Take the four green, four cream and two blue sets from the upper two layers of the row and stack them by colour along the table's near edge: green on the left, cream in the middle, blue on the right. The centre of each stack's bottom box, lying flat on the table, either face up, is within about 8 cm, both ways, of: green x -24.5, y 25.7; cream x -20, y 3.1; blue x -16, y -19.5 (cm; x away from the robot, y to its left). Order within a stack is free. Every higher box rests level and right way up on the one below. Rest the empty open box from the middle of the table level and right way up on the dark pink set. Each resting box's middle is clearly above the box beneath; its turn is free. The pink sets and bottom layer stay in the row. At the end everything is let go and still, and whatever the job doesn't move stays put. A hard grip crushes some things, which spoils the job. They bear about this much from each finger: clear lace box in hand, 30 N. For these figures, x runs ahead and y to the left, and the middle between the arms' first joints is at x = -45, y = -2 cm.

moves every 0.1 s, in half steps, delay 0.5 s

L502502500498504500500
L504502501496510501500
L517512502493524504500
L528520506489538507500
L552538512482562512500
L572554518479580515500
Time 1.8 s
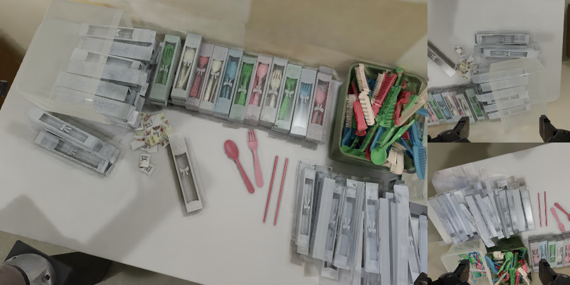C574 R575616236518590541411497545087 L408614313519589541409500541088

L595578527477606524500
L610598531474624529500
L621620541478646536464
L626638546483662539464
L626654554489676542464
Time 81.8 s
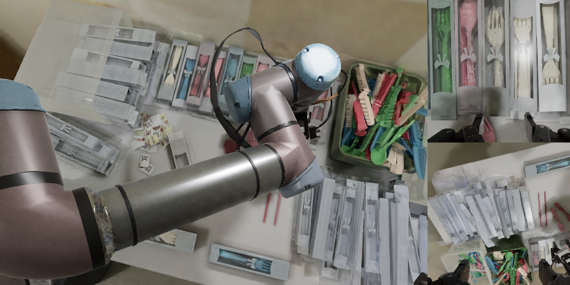C574 R575616236518590541411497545087 L534700323494600501597506476055

L502524518
L503516522
L505510519
L504506516
L500506510
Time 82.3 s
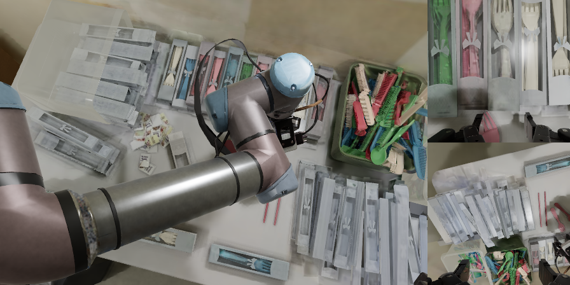C574 R575616236518590541411497545087 L531705321500600500597500476055

L499504506
L499504502500498500475
L500504502500498500475
L500504500500498500475
L500502500
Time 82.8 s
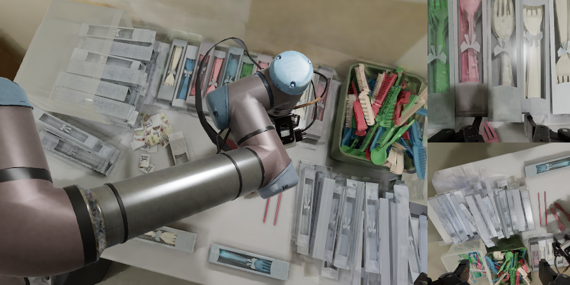C574 R575616236518590541411497545087 L532707324500600500597500475055

L500480498500500500489
L499458496500500500493
L489418490500500500493
L482382484500500500493
L451374466500506500490
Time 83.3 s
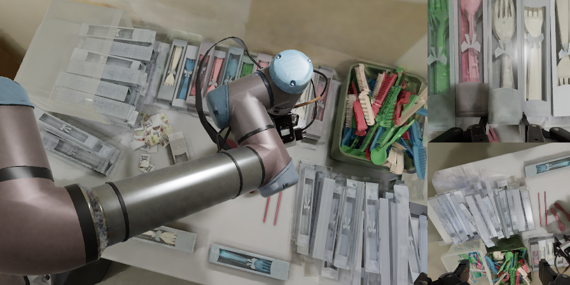C574 R575616236518590541411497545087 L532707324500600500597500476040

L421378451500510500490
L378408428500526500490
L343438410500540500490
L315464398500562500490
L299480389500580498490
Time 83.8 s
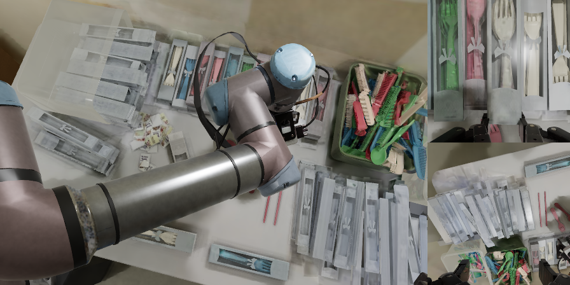C574 R575616236518590541411497545087 L530700323500600500597500477038

L289490383500600498490
L285494380500616498490
L283496381500628498490
L282498379500636500490
L283498381500636500490
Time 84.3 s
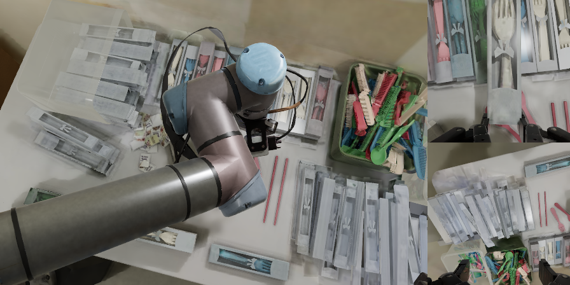C574 R575616236518590541411497545087 L512687313499600500592501462038

L283500381500634500490
L295502388500622498490
L307502396500612500490
L342504414500592500490
L375504433500574500490
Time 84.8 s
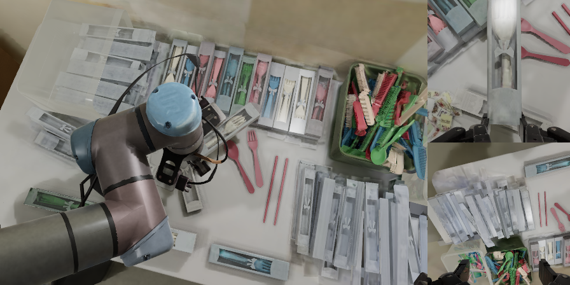C574 R575616236518590541411497545087 L480686296499600500555500416038

L417504454500552500490
L448502471500534500490
L472500484500520500490
L486500491500510500490
L493500496
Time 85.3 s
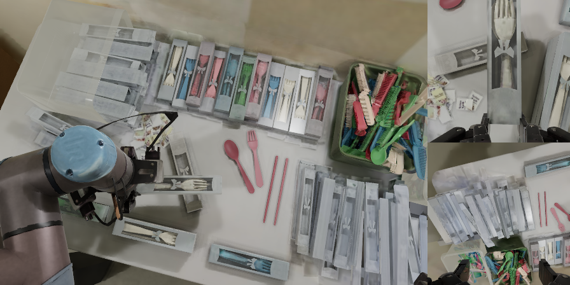C574 R575616236518590541411497545087 L450686280500600500497500400038

L495500497
hold
hold
hold
hold
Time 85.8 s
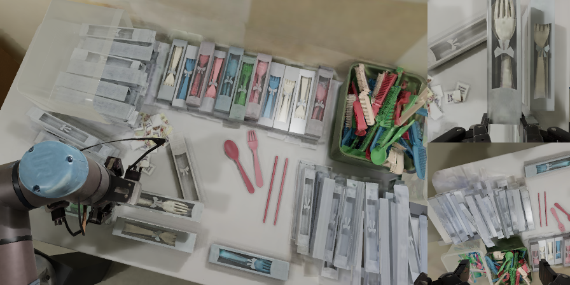C574 R575616236518590541411497545087 L442686275500600500479500402038

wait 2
L500500490
L497500480
L490502451
L483506428
L479518412
L475532405
L480546425
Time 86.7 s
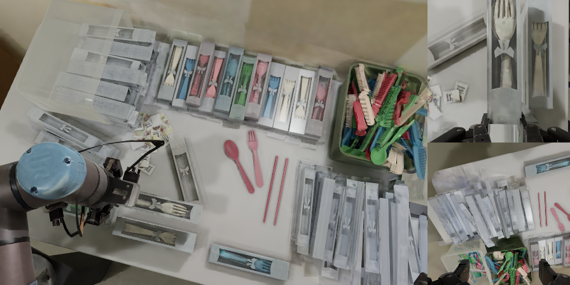C574 R575616236518590541411497545087 L441686275500600500478500402038

L485556444
L490554465
L495548481
L498534490
L499522496
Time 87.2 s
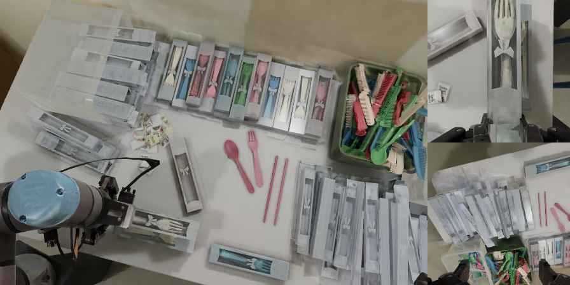C574 R575616236518590541411497545087 L439688264500600500478500402038

L500512498
L500506500
hold
hold
hold
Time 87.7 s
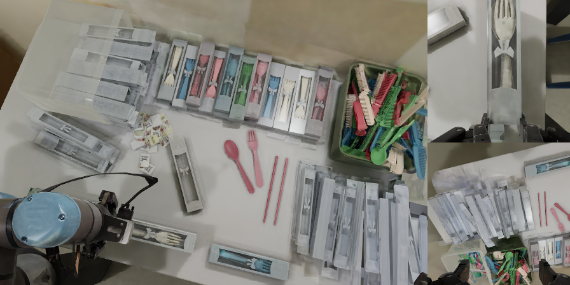C574 R575616236518590541411497545087 L438695259499600500478500402038

hold
hold
L500486500500500500518
L500476500500500500518
L505452503500496500518
